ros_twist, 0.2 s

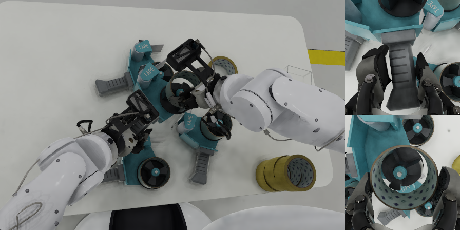R 397 -8 177, 37 31 -88, 63 -78 -1, 87. L 323 91 122, 48 -62 -62, -79 -61 0, 36. Camera 161 205 848, 24 -25 -94, -6 -97 24

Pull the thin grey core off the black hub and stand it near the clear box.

right_twist: {linear: {x: -0.005, y: 0.002, z: 0.077}, angular: {x: -0.01, y: 0.00, z: 0.00}}
right_gripper: {position: 0.047}
left_twist: {linear: {x: 0.001, y: 0.002, z: -0.001}, angular: {x: 0.00, y: 0.00, z: 0.00}}
left_gripper: {position: 0.000}
